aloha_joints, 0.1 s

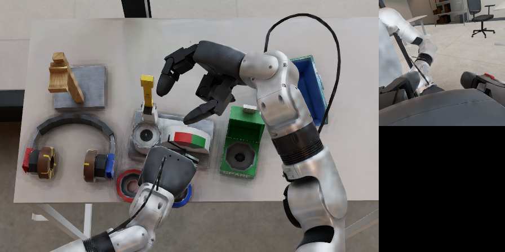R joints -76 -26 29 37 14 38 53, 347 14 276, -62 76 -20, 78 58 -21, 54, tips -27 54 130, -29 117 127, -56 47 56. L joints -35 25 -66 -4 57 43 -18, 276 22 47, 1 1 -100, 79 -62 1, 43, tips 13 52 126, 11 102 132, 44 34 51. Camera 39 1 1029, 34 -1 -94, -3 -100 0
[-0.609, 0.430, -1.160, -0.064, 0.989, 0.751, -0.311, 0.44, 0.013, 0.052, 0.126, 0.011, 0.102, 0.132, 0.044, 0.034, 0.051, -1.334, -0.458, 0.498, 0.641, 0.241, 0.668, 0.929, 0.56, -0.027, 0.054, 0.130, -0.029, 0.117, 0.127, -0.056, 0.047, 0.056]

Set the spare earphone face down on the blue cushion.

[-0.606, 0.426, -1.159, -0.056, 0.977, 0.740, -0.301, 0.25, 0.012, 0.052, 0.126, 0.011, 0.102, 0.132, 0.044, 0.034, 0.051, -1.334, -0.458, 0.498, 0.641, 0.241, 0.668, 0.929, 0.62, -0.027, 0.054, 0.130, -0.029, 0.117, 0.127, -0.056, 0.047, 0.056]
